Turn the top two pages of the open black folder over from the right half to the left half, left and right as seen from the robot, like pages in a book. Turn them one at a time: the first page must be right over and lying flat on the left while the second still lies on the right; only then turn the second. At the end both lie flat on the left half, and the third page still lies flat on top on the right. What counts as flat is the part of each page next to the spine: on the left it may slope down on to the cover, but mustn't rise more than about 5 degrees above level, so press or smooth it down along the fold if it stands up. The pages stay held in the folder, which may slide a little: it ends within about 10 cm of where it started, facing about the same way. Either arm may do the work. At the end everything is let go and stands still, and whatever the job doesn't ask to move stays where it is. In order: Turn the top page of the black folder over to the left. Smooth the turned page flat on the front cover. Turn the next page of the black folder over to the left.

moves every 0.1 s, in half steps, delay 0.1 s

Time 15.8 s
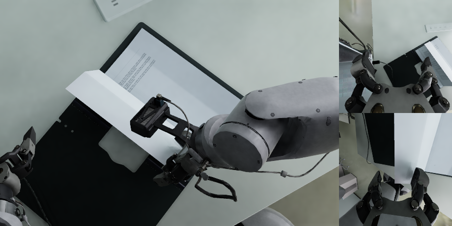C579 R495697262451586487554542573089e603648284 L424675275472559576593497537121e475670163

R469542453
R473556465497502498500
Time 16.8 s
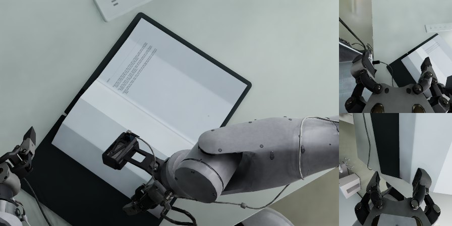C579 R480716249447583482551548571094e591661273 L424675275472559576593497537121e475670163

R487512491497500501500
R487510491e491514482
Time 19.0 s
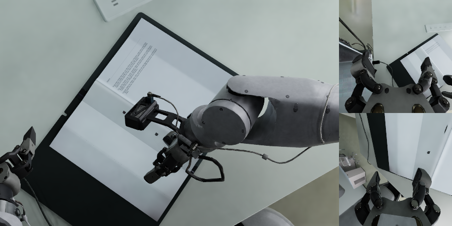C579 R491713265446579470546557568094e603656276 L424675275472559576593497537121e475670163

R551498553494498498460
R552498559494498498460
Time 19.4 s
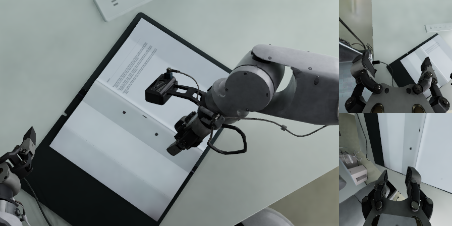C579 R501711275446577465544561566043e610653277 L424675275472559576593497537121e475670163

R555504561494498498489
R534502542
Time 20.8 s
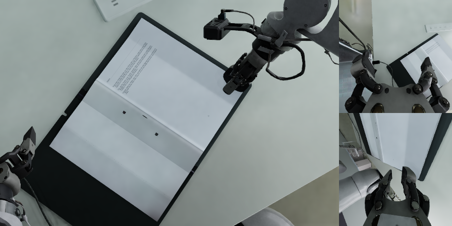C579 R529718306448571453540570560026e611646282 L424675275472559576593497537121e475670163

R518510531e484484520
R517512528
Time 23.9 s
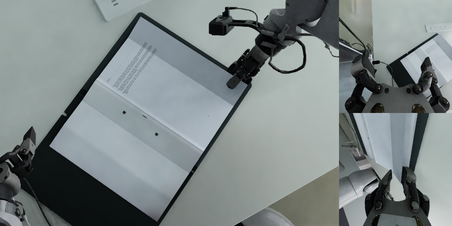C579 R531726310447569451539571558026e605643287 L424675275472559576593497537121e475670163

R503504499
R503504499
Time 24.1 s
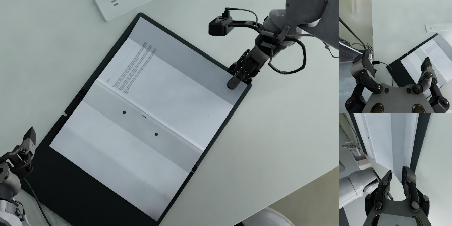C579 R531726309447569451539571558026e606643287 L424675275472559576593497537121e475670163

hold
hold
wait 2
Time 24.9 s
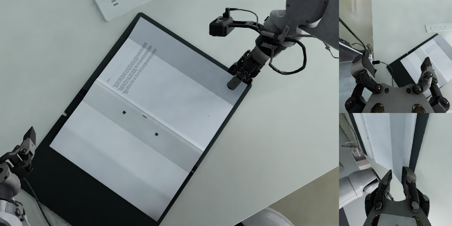C579 R531726309447569451540571558019e606643287 L424675275472559576593497537121e475670163

R486466478503498499487
R486460481506500499500
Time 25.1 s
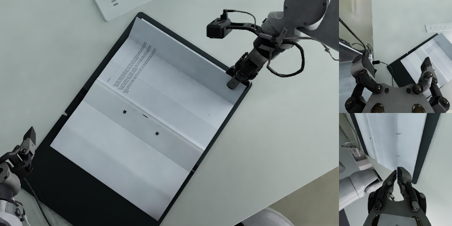C579 R530724307447570451540571558001e609642287 L424675275472559576593497537121e475670163

R486444481508500498500
R486430481511502498500
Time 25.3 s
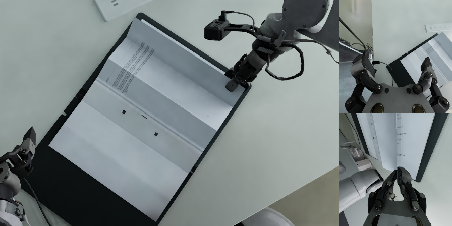C579 R529720305448571453541569559001e612640286 L424675275472559576593497537121e475670163

R480416477517504497500
R473404468521504497500
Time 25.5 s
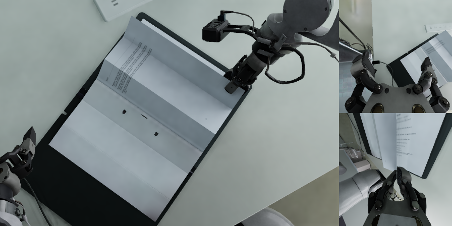C579 R527713302449574457544566562001e617636286 L424675275472559576593497537121e475670163

R460408449524502497500
R451418436527502496500
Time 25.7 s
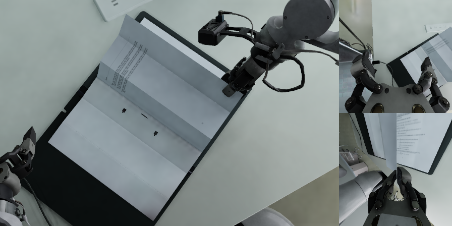C579 R524704298450579464547560565001e622633285 L424675275472559576593497537121e475670163

R449440432523500498500
R454460440517498499500
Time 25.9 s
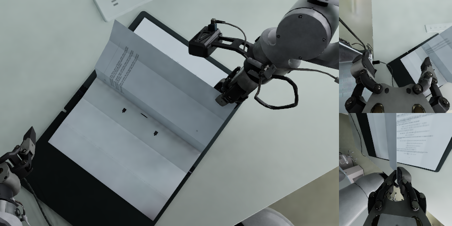C579 R520698292452583472549552569001e623631285 L424675275472559576593497537121e475670163

R456470444516500498500
R468478462510498499500
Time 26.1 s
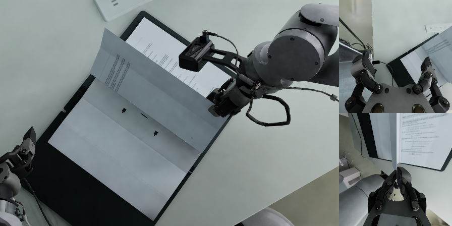C579 R516695286453585477551547572001e622631286 L424675275472559576593497537121e475670163

R467488459506496502540e477522502
R461498450507500500540e468532500
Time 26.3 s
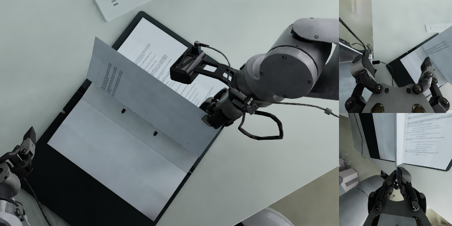C579 R513693283453586480551544574006e620632287 L424675275472559576593497537121e475670163

R454498428506500499540
R471498454504498501540
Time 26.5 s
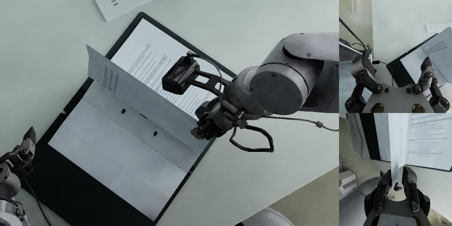C579 R509693278454587484552542574036e617635287 L424675275472559576593497537121e475670163

R472508455501496503540
R466522453501500503537
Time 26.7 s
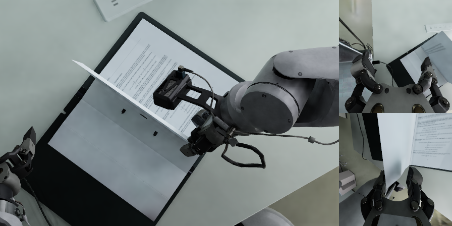C579 R506694274454587485552541575065e614637287 L424675275472559576593497537121e475670163

R463526437498498503521
R464530439498498503508
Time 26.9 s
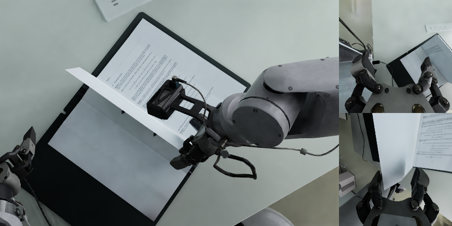C579 R503696269453587485552541575089e611640287 L424675275472559576593497537121e475670163

R463538444498500503500
R466538451
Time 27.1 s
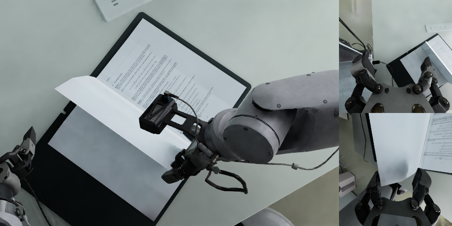C579 R499699264452586485551542575093e608644286 L424675275472559576593497537121e475670163

R464542457496498502500
R458548462495498504500e467546471
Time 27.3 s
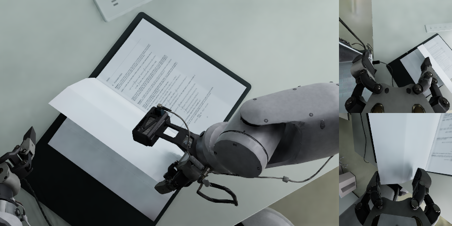C579 R496703259451586485551543575093e604647284 L424675275472559576593497537121e475670163

R466544468e471542471
R468540479493502503500
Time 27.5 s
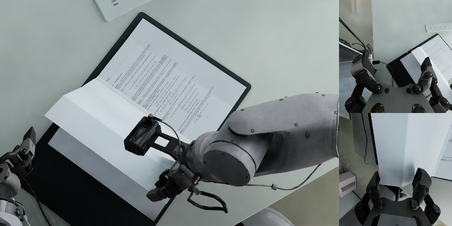C579 R492708256450585484550544575094e601651282 L424675275472559576593497537121e475670163

R465534484492500504500
R472532488494500501500
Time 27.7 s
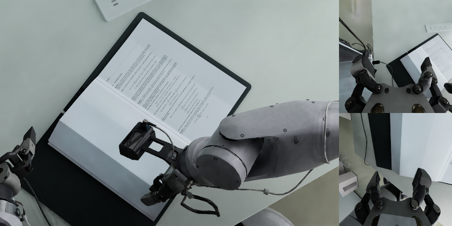C579 R489712254449584482550546574094e599654279 L424675275472559576593497537121e475670163

R477522492496500502500
R481516489
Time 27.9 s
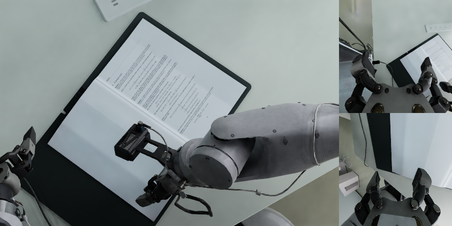C579 R486715253448583481549547573094e597656278 L424675275472559576593497537121e475670163

R482514491496500502500
R483510489
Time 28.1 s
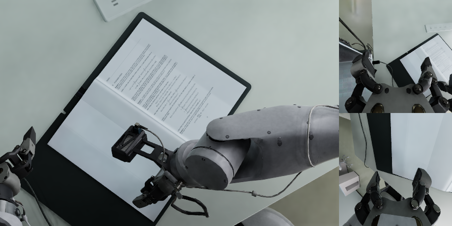C579 R484717252448583480549548572094e595657277 L424675275472559576593497537121e475670163

R487510494
R487508494
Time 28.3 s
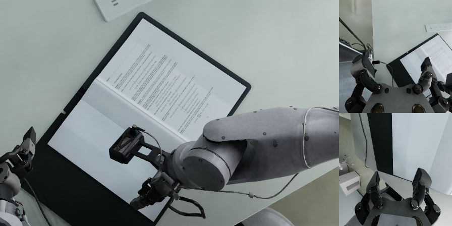C579 R483718252447583479549549572094e594658277 L424675275472559576593497537121e475670163

R488508492497500501500
R488508492
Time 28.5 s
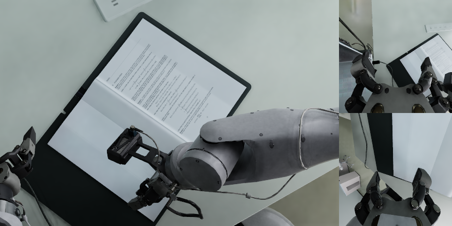C579 R482719251447582479549549572094e593658276 L424675275472559576593497537121e475670163

R489506495
R492502497
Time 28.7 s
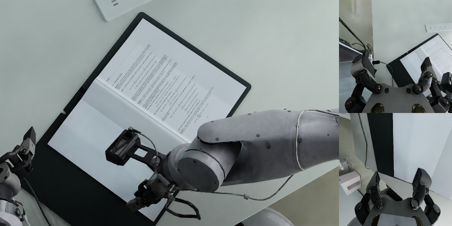C579 R481720251447582479549550571094e592659276 L424675275472559576593497537121e475670163

R497500498e501506491
Re503506492
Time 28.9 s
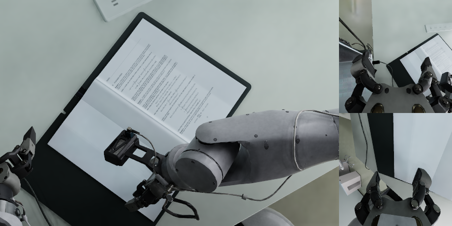C579 R481720251447582479549550572094e592659275 L424675275472559576593497537121e475670163

R498498496
hold
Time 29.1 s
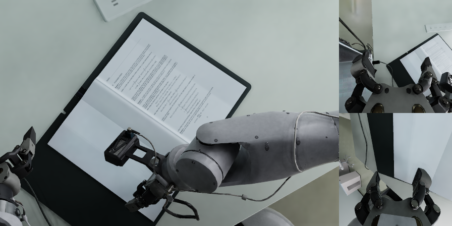C579 R481720251447582479549550571094e592659275 L424675275472559576593497537121e475670163

hold
hold
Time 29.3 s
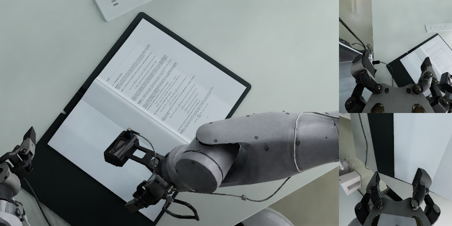C579 R481720250447582478549550571094e592660275 L424675275472559576593497537121e475670163

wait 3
R515482517499502502526
R528464533499502502526
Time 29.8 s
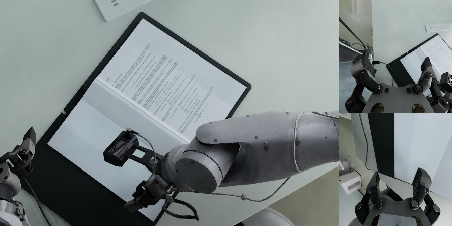C579 R481719251447582478549551571099e593659275 L424675275472559576593497537121e475670163

R539456550502502501516
R543452558
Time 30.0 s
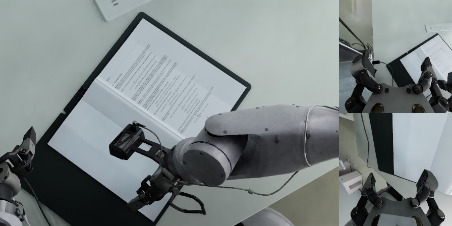C579 R484715254447582478549551571118e596657276 L424675275472559576593497537121e475670163

R543456558
R538466552
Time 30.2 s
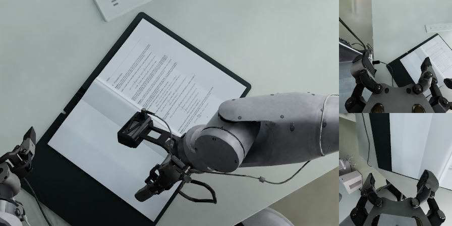C579 R488711259446581478549551571119e601654279 L424675275472559576593497537121e475670163

R530474542
R518484527
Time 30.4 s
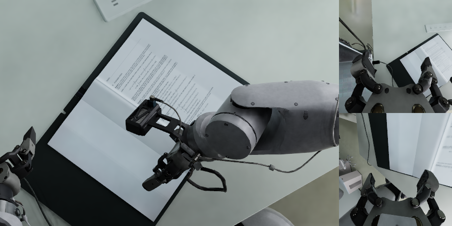C579 R492707263446581478549551571120e604652280 L424675275472559576593497537121e475670163

R514488522e516496498
R517488518e517496497
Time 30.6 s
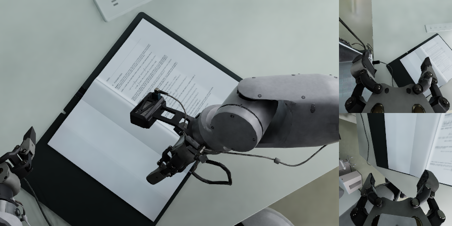C579 R493706266446582479549551571120e606651281 L424675275472559576593497537121e475670163

R517490518
R514492514
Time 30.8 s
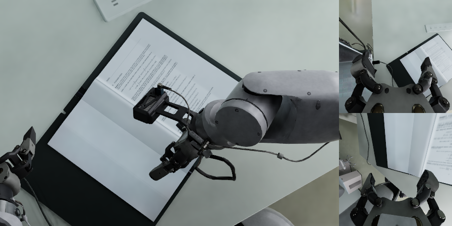C579 R495705268446582479549551571120e608650280 L424675275472559576593497537121e475670163

R511492512
R509492511
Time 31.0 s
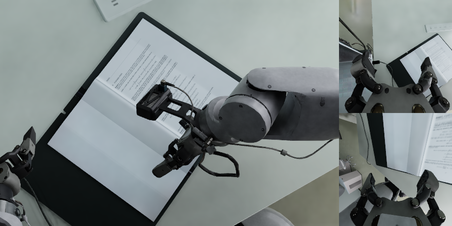C579 R496704269446582478549551571120e609649281 L424675275472559576593497537121e475670163

R508492513
R509492511
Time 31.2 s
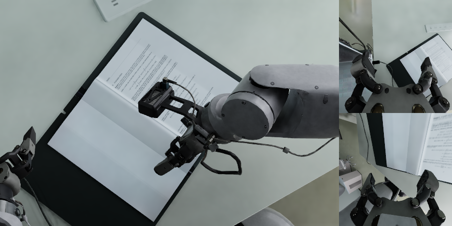C579 R497703270446582478549551571120e610649281 L424675275472559576593497537121e475670163

R508492510
R504494508
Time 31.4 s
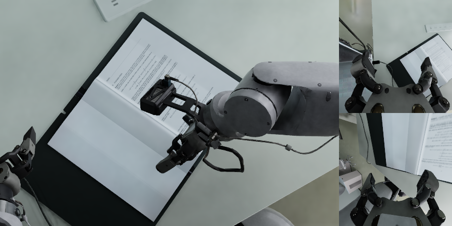C579 R498703271446582479549551571120e610648281 L424675275472559576593497537121e475670163

R502498504
hold
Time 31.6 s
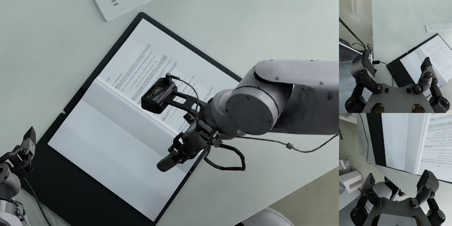C579 R498702271446582479549551571120e611648281 L424675275472559576593497537121e475670163

hold
hold
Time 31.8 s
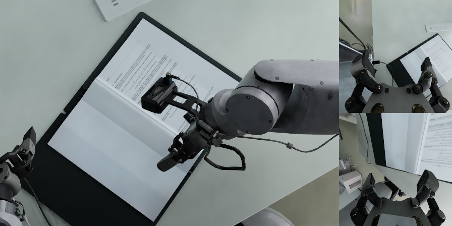C579 R498702271446582479549551571120e611648281 L424675275472559576593497537121e475670163

hold
hold
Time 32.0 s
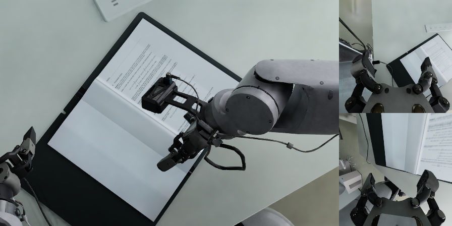C579 R498703272446582479549551571120e611648281 L424675275472559576593497537121e475670163

hold
hold
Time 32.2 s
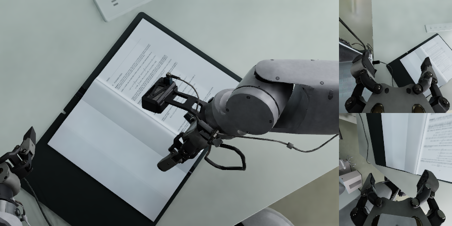C579 R498702272446582479549551571120e611648281 L424675275472559576593497537121e475670163

hold
hold
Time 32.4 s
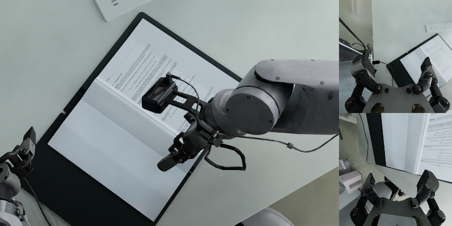C579 R498702272446582479549551571120e611648281 L424675275472559576593497537121e475670163

hold
hold
